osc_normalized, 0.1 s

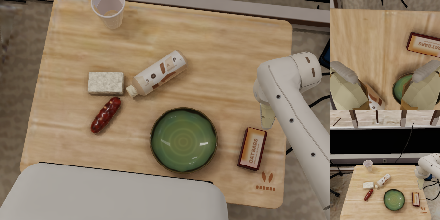R 518 -296 200, 17 -5 -98, -98 -4 -17, 147. Camera 156 -66 1348, 25 3 -97, 11 -99 0

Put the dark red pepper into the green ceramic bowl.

[0.026, 0.086, -0.032, 0.001, 0.014, 0.045, -1.00]
